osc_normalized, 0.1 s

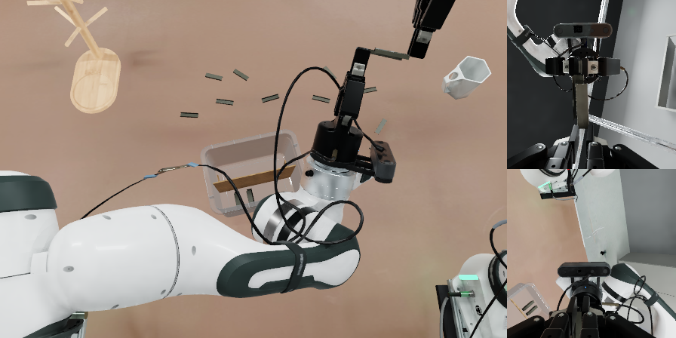R 286 -217 536, -69 19 -70, -67 18 72, 11. L 290 -140 512, 71 -20 68, 66 -17 -73, 13. Camera -93 20 1037, 36 1 -93, -1 -100 -1

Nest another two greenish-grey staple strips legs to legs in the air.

[0.002, 0.001, -0.004, 0.000, 0.000, 0.000, 1.00, 0.000, 0.000, 0.000, 0.000, 0.000, 0.000, 1.00]
